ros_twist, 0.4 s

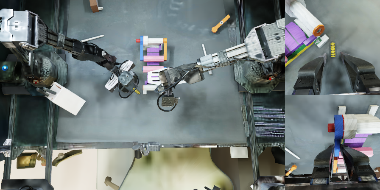R -29 -62 70, 25 0 -97, 1 100 0, 12. L -69 76 13, -44 -54 -72, -76 65 -3, 33. Camera -291 28 1039, 18 1 -98, -1 -100 -1

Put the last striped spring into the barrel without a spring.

right_twist: {linear: {x: 0.000, y: 0.000, z: 0.000}, angular: {x: 0.00, y: 0.00, z: 0.00}}
right_gripper: {position: 0.000}
left_twist: {linear: {x: -0.002, y: -0.001, z: -0.003}, angular: {x: -0.01, y: -0.01, z: -0.02}}
left_gripper: {position: 0.000}
